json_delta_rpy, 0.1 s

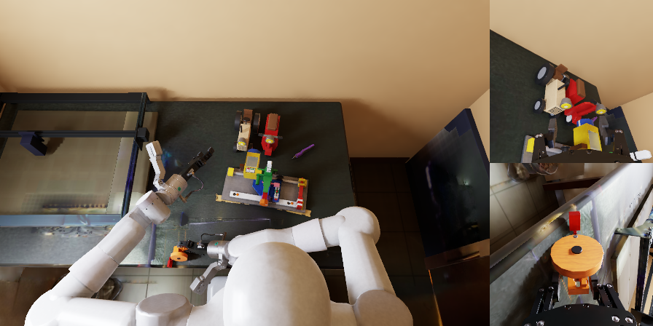R 245 265 32, 16 78 -61, 19 58 79, 38. L 515 188 231, 82 -48 -30, -11 -65 76, 56. Camera 36 52 1191, 42 0 -91, 0 -100 0

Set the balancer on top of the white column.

{"right": {"position": {"x": 0.3, "y": 0.4, "z": 0.8}, "rotation": {"roll": 0.3, "pitch": 0.0, "yaw": 0.1}, "grip": 0.00}}
